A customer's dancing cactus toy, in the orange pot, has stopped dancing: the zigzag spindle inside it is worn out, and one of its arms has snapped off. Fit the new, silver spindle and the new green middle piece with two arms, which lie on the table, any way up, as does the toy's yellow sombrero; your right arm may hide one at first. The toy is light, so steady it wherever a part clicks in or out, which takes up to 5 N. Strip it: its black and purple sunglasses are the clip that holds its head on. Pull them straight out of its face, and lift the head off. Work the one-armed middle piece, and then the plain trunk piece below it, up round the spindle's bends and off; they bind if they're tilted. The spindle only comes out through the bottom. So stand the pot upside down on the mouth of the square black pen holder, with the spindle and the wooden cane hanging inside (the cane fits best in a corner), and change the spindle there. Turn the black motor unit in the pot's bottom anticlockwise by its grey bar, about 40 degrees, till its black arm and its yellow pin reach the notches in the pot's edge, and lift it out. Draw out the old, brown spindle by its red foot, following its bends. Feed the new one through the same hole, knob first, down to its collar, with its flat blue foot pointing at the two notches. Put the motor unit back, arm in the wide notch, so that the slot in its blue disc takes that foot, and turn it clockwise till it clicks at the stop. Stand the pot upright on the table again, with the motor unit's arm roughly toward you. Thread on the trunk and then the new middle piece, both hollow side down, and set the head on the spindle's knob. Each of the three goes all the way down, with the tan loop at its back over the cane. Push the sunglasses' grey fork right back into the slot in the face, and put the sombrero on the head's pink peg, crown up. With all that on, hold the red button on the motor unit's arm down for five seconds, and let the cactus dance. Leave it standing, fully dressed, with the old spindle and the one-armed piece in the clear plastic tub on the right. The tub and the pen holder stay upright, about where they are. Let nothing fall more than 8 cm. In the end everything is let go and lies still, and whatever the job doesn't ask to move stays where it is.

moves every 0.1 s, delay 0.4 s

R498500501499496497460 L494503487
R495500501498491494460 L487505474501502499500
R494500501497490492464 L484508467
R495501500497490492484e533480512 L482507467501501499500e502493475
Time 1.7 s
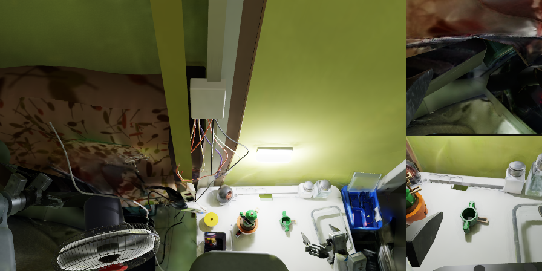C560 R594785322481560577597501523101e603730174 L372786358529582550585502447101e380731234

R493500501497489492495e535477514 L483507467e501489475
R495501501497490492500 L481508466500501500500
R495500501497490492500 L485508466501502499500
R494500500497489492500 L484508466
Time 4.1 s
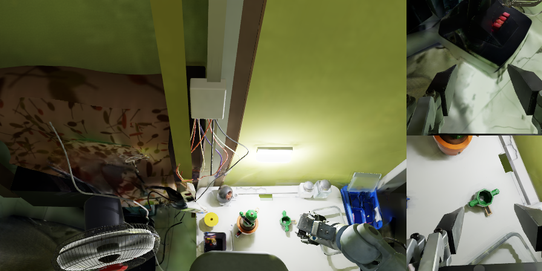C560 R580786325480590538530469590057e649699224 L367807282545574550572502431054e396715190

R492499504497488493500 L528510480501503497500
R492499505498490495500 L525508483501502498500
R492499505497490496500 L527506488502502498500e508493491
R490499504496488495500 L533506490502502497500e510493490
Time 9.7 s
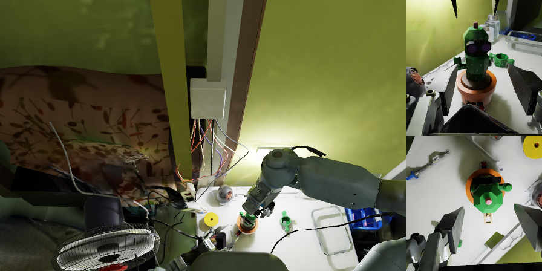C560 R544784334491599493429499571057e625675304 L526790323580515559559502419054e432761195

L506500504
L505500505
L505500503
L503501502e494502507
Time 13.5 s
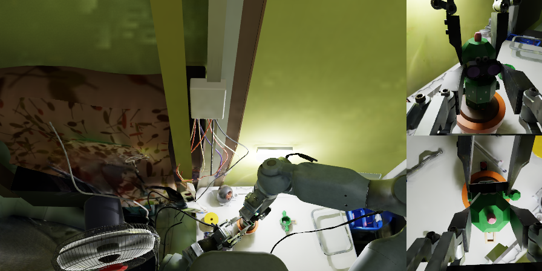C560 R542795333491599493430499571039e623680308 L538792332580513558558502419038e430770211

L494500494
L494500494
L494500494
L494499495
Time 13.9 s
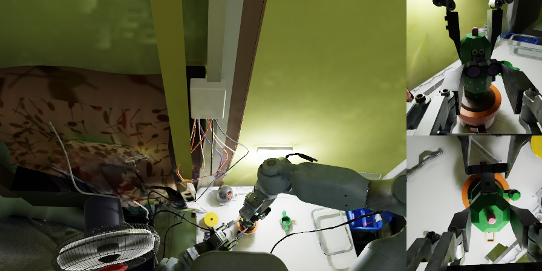C560 R542795333491599493430499571039e623680308 L535792329580513558558502419038e428768208

L494499495
L497499497
L499499498
hold
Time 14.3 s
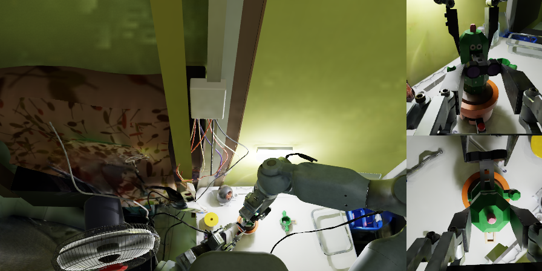C560 R542795333491599493430499571039e623680308 L533792327580513558558502419038e426766206

hold
hold
hold
hold
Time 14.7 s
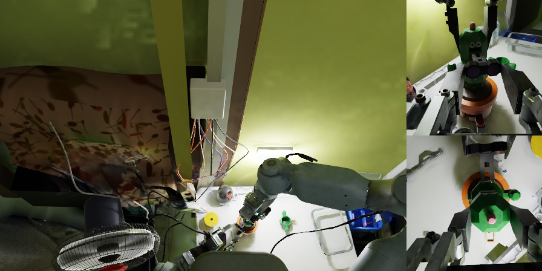C560 R542795333491599493430499571039e623679308 L533792326580513558558502419038e424764205

hold
R500492500 L489500489
R500485500 L480499478500501500490
R499482501 L478501475
R499482501 L478499475499502500490
R500481500 L476500473
R500481501 L477501476
R512487508500504500490 L478501475500501501490
R524491516500508500490 L477500474
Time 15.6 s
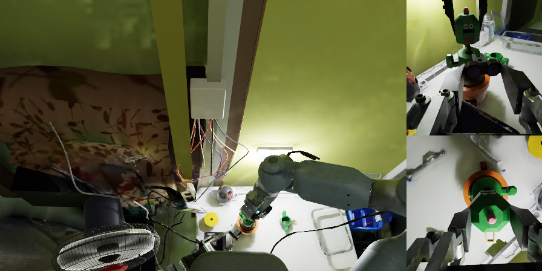C560 R543790333492599493430499571039e624677306 L525791316582513556557501418038e418756199

R528494518500510500490 L478501476499501500490
R526502517501510500490 L478502476499501500490
R526510516500511500490 L476504474500502501490
R522511513500509500490 L480505477
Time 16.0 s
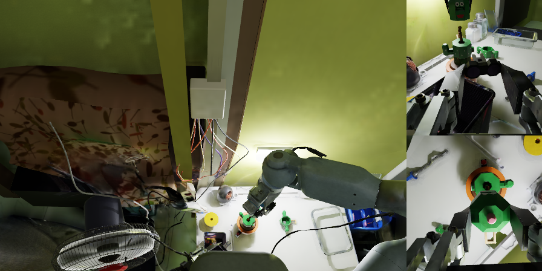C560 R548785337491599493434499575039e626676303 L515791306583513555555502417038e410744193

R517519511500509500490 L488517487
R514528509500509500490 L494527493499501500490
R515532507499509500490 L495531495
R515531507499510500490 L497533499500501500490e511519502
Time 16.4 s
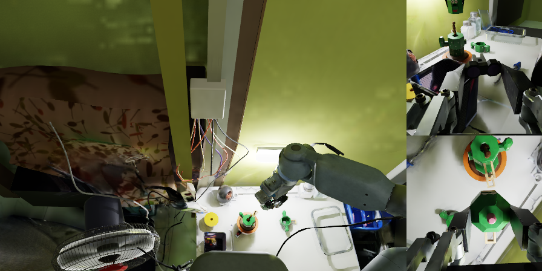C560 R558787343491599495445499584039e631678299 L507791296584513553553502415038e405735190

R514531508500510500490 L499535500e514523503
R514532507500510500490 L499537501499501501490
R513532507499509500490 L499534500
R513529506499508500490 L500528501
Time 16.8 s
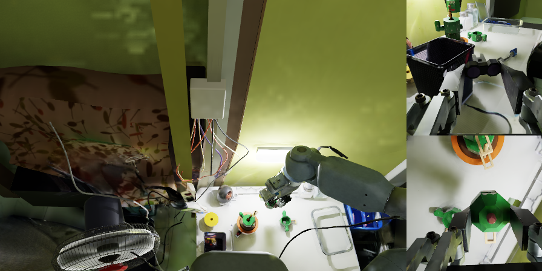C560 R563798347490599496456499590039e632683299 L505801294585513552552502415038e406737191

R510524506500507500490 L500523500
R508519505500506500490 L500519500500501500490
R504511502500503500490 L500512500e510510500
R502509501 L500508501e510507498
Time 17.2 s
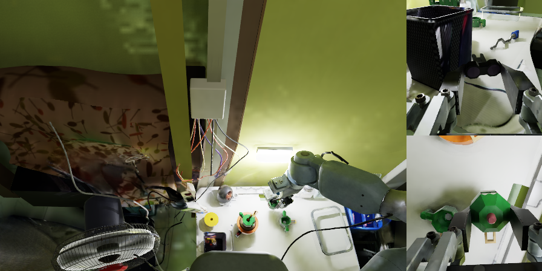C560 R567810350489599497467499594039e632688300 L505812294585513551551502414038e410743193

R500510501500501500490 L499506502
R500511501 L499507501
R500508500 L500505501
R501507500 L500504501
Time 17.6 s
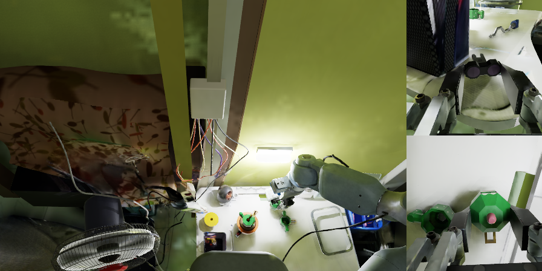C560 R570817351489599498473499596039e632692301 L505819294586513550550501414038e413748194

R500507500500501501490 L501504500
R500507501 L501504500
R500506500 L501504500e508504498
R499504501 L501503500e508504497
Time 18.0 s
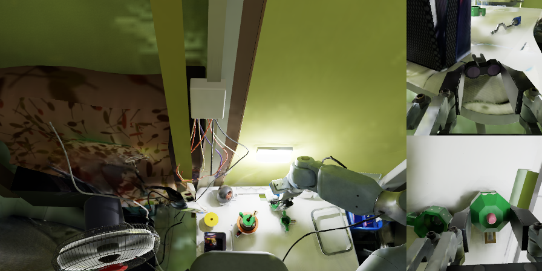C560 R570820352490599498474499596039e631693301 L505820294585513550550502414038e414749194

R498501500 L499502502
L499502501
hold
hold
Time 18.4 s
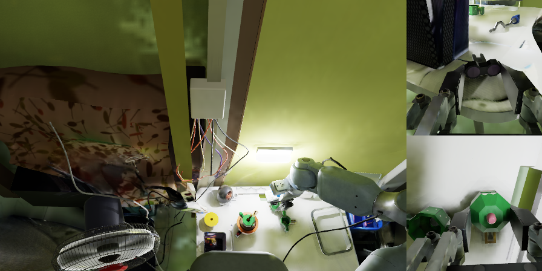C560 R571823352489599498475499597039e631694302 L505821294586513550550501414038e415750194

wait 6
R500500500500500500517 L500500500500500500514
R500500500500500500517 L500500500500500500514
R500500500500500500515 L500500500500500500513
R500500500500500500505 L500500500500500500505
hold
hold
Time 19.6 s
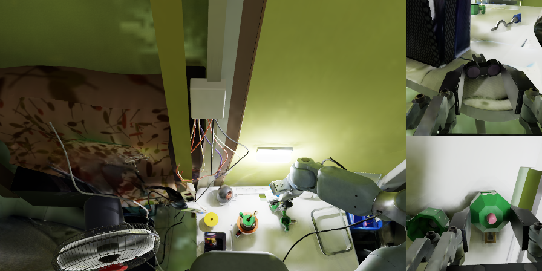C560 R571823352489599498475499597045e631695302 L505822294585513550550502414043e416750193

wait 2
R499485499 L492497496
R498470498500502500500 L485494492
R499468500 L484494490
R486469491500504502500 L486480490
R474467482500507503500 L484465490e490470484
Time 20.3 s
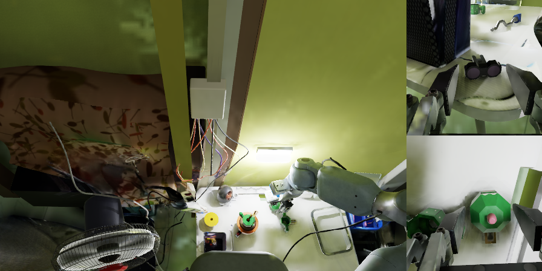C560 R570822351489599498474499597054e631693301 L504821294586513550550502414051e415749193

R467464478500507503500 L484454499501496499500e496467478
R467464478500507503500 L485451508502492498500
R467465479500507503500 L487451519503488496540
R468465479500508503500e501482495 L487453526503485495540
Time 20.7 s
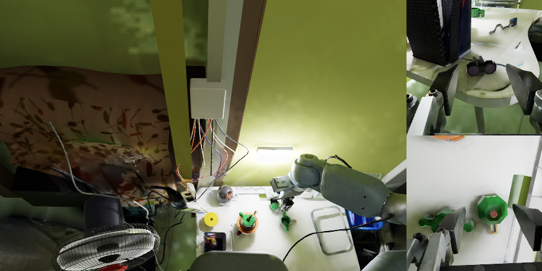C560 R565808348487599498482499598054e634689297 L498814290586513550550502414051e412741190

R474477483501505502500e497482499 L493472516501490497538e520492481
R485491488501502500500 L499490503500497499519e516499488
R490498489499502500500 L499499500500499500508
R491498493500502501500
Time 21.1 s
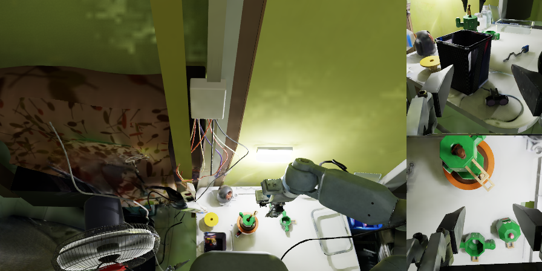C560 R552794338482598499495500600054e636685294 L491795297577507564564502423082e413732182

R494498496
R496499495500501500500e493484504
R496499496e492483505 Le510503495
R498499497500501499500 Le513504494
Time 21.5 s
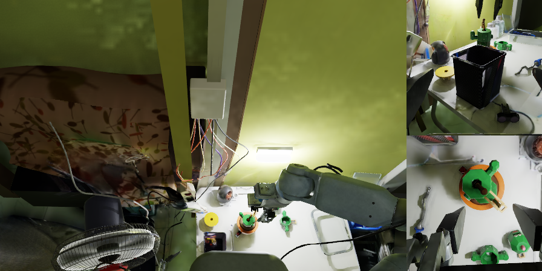C560 R546791334480598501498499600054e634680295 L490792298575506566566502425100e418730178

R497499497
R496499497500501500500e493486504
R497499498e493486503
R502500500
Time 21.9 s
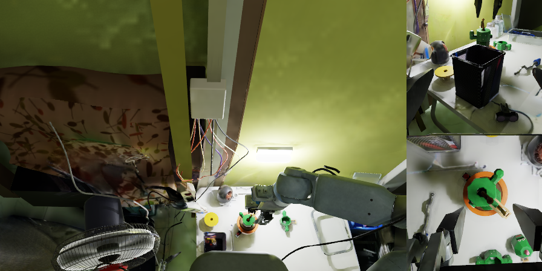C560 R544791333480598501500499600054e632675296 L490792297575507566566502425100e419731178

hold
hold
hold
hold
